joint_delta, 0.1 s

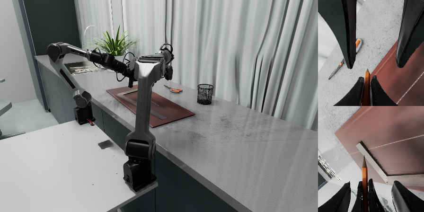R joints 35 110 -101 44 54 54, 321 115 137, 8 75 -66, -55 -52 -66, 44. L joints -37 63 -40 53 21 -16, 311 154 129, 84 -27 -47, -53 -54 -65, 7. Camera -288 -780 430, 55 73 -39, 80 -60 0

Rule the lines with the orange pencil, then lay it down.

R502491507488513477513 L608508470376551563493
